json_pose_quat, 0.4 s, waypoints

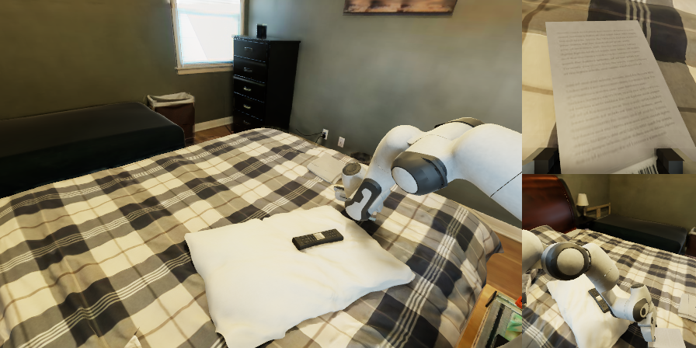R 580 -402 58, -4 -52 -86, -97 -17 15, 71. Camera 191 554 753, 64 -57 -51, -64 -77 5
{"arm": {"position": [0.580, -0.402, 0.058], "rotation": [0.222, 0.751, -0.603, 0.151], "gripper": 0.071}}

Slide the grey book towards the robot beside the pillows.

{"arm": {"position": [0.569, -0.403, 0.056], "rotation": [0.223, 0.747, -0.610, 0.146], "gripper": 0.070}}
